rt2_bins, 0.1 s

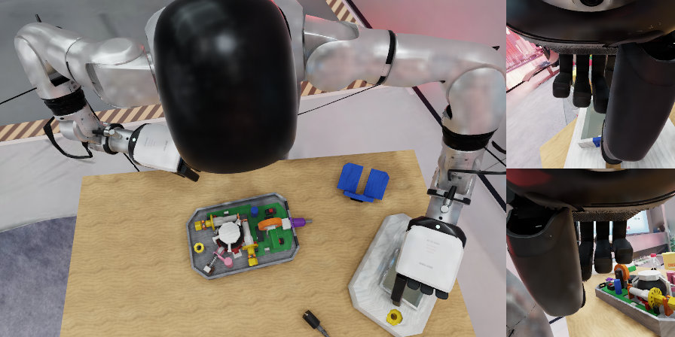R -13 -62 274, -10 60 -80, 34 77 54, 24, tips 5 96 210, -10 165 199, -14 78 131, -32 80 122, -51 87 115. L 293 313 240, 0 0 -100, -72 69 0, 84, tips -47 -63 182, -70 -205 179, -50 -79 119, -66 -79 108, -83 -84 96. Camera 295 -6 895, -39 5 -92, 13 99 0

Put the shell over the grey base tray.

0 128 128 128 128 128 128 182 128 128 128 128 128 128 128 128 128 128 128 128 128 128 128 127 128 130 128 129 128 106 128 128 128 128 128 128 128 128 128 128 128 128 128 128 128
